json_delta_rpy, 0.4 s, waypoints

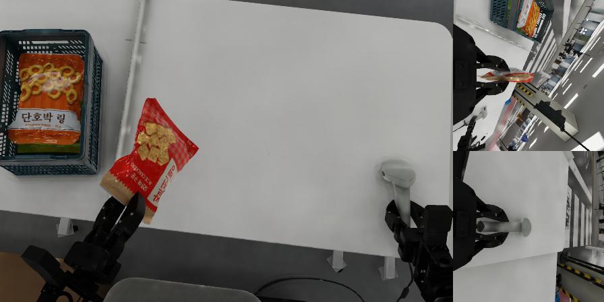R 377 -414 33, 66 5 -75, 8 -100 0, 32. L 316 155 257, 91 -33 -25, -17 -84 52, 25. Camera 154 -35 1293, 25 2 -97, 8 -100 0

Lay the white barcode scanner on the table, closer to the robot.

{"right": {"position": {"x": 1.0, "y": 0.1, "z": -2.2}, "rotation": {"roll": 0.0, "pitch": -0.1, "yaw": -0.1}, "grip": 0.75}, "left": {"position": {"x": -26.6, "y": -37.4, "z": -53.9}, "rotation": {"roll": -24.8, "pitch": 15.8, "yaw": 4.5}, "grip": 0.00}}
